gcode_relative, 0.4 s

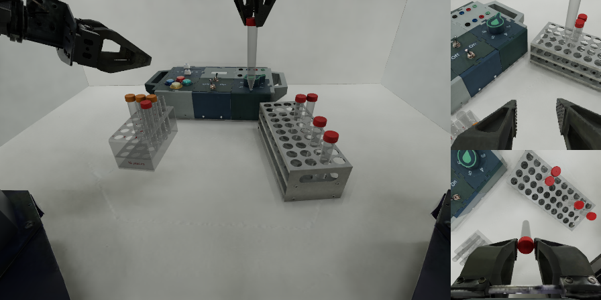R 299 -31 263, -1 -1 -100, -76 -65 1, 19. L 247 146 221, 54 -72 -43, -81 -59 -3, 31. Camera -117 8 313, 80 2 -60, 1 -100 -2

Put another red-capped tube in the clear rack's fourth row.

T1 G91 G1 X-8.2 Y41.1 Z-2.8 A0.0 B0.0 C0.0 S6.5
T2 G91 G1 X-9.7 Y-19.9 Z12.6 A-0.8 B-0.6 C1.5 S31.6
